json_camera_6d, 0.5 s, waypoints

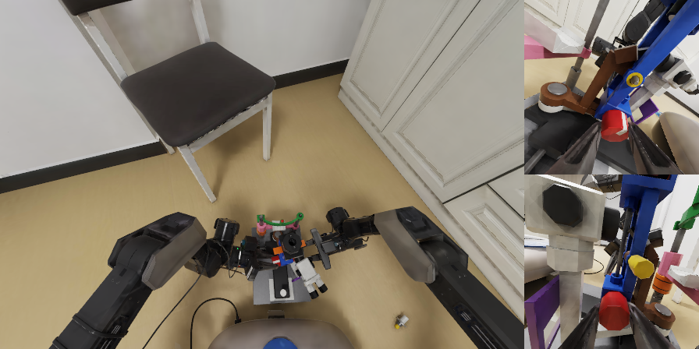R 110 255 622, -94 33 8, -29 -90 34, 30. L 33 270 611, 91 26 32, 21 39 -90, 30. Camera 823, 0 -51 -86
{"right": {"position": [0.110, 0.255, 0.622], "rotation": [-0.182, -0.294, -0.938, -0.290, -0.896, 0.337], "gripper": 0.030}, "left": {"position": [0.033, 0.270, 0.611], "rotation": [0.360, -0.885, -0.296, 0.208, 0.385, -0.899], "gripper": 0.030}}

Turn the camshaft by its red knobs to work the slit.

{"right": {"position": [0.104, 0.257, 0.620], "rotation": [-0.171, -0.303, -0.937, -0.291, -0.893, 0.342], "gripper": 0.014}, "left": {"position": [0.037, 0.267, 0.609], "rotation": [0.359, -0.881, -0.307, 0.197, 0.394, -0.898], "gripper": 0.014}}
